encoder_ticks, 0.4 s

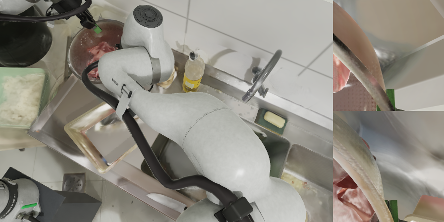R joints 30 54 25 -65 -5 129 67, 540 237 444, -3 34 -94, -34 -89 -31, 4. L joints 18 31 -6 -98 -31 123 -104, 668 430 443, 8 -47 -88, 69 66 -29, 4. Camera 219 -83 1176, 33 16 -93, 43 -90 0
2388,2663,2328,1313,1989,3511,2815,4,2251,2398,1981,931,1692,3448,864,4

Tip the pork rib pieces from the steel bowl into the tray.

2380,2415,2290,988,1964,3637,2893,0,2254,2247,1935,764,1575,3511,955,0
